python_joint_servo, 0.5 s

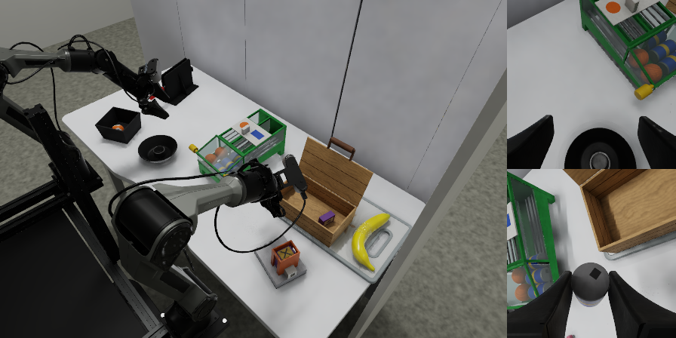R joints 2 75 -40 40 29 -7, 312 -216 157, 56 36 -74, -22 -80 -55, 32. L joints -3 69 -43 -30 36 53, 293 212 191, 52 -38 -77, -59 -81 1, 79. Camera -122 -603 836, 48 49 -73, 72 -70 0
right.servo_j([0.032, 1.304, -0.701, 0.699, 0.500, -0.118])
right.gripper.move(0.032)
left.servo_j([-0.055, 1.198, -0.754, -0.518, 0.635, 0.923])
left.gripper.move(0.079)

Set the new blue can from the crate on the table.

right.servo_j([0.075, 1.370, -0.729, 0.658, 0.792, 0.192])
right.gripper.move(0.026)
left.gripper.move(0.080)
